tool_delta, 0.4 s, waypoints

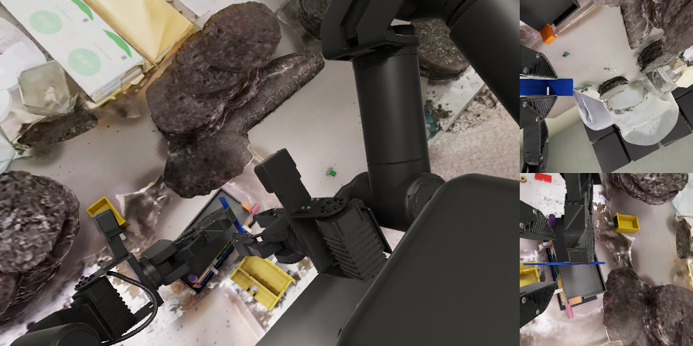R -15 671 120, -52 83 18, 70 30 65, 50. L -63 688 145, 71 30 64, 52 -83 -18, 21. Camera 946, 0 95 31, 100 0 0

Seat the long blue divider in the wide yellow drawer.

R501499511501500500466 L500500500500500500479
